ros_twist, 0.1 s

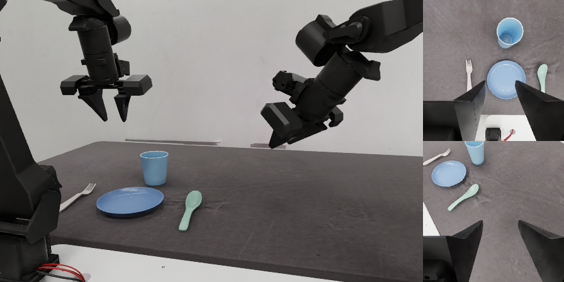R 245 -75 167, 40 50 -77, 79 -62 1, 52. L 264 297 204, 30 0 -95, 1 -100 0, 42. Camera -333 -52 289, 96 20 -21, 20 -98 0

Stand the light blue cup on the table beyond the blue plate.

finished: true
